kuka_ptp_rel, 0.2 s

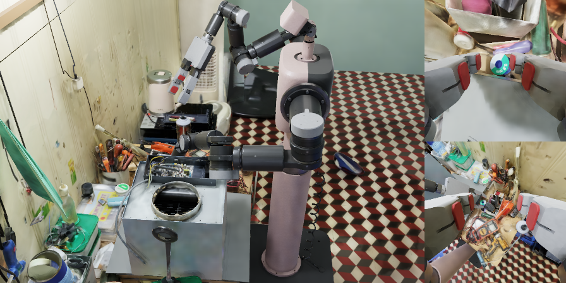R joints -29 101 -126 106 34 -120 -145, 514 -136 396, 43 38 -82, 51 -85 -13, 106. L joints 6 90 35 -60 -96 27 18, 548 56 52, 33 -39 -86, -94 -18 -28, 74. Camera 123 1552 1344, 12 -82 -56, -99 -14 0

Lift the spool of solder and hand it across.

L: PTP_REL {A1 0.39, A2 0.33, A3 -0.30, A4 0.93, A5 -0.50, A6 0.24, A7 0.87}
L: GRIP(74.5)
